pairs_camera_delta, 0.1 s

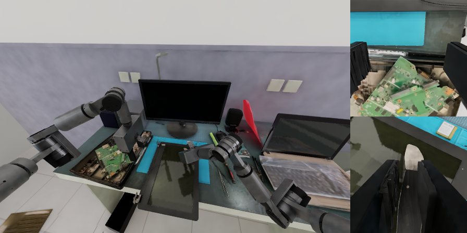R 67 195 646, -25 26 93, 93 -20 30, 17. L -182 168 570, 6 83 55, -18 55 -82, 72. Base. Camera 578, 0 -83 -56

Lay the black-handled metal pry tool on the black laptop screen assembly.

R: position x=-18 y=+11 z=+4 rotation rx=+0.3 ry=+0.0 rz=-0.5 grip=-17 | L: position x=+0 y=+0 z=+0 rotation rx=+0.1 ry=+0.0 rz=+0.1 grip=+1 | base forward=+0 left=+0 turn_left=+0.0
